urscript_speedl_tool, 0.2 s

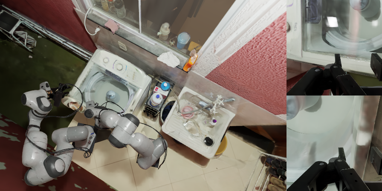R -459 1554 172, -17 96 21, -50 10 -86, 40. L -598 1282 292, 39 85 36, -40 51 -76, 46. Camera 1899, 0 98 19, 100 0 0

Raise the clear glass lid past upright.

speedl(in_tool([-0.001, -0.005, 0.000, 0.03, -0.02, -0.01]), a=5) # right
rq_move(255) # right
speedl(in_tool([0.026, -0.078, -0.041, 0.16, -0.17, 0.07]), a=5) # left
rq_move(121) # left
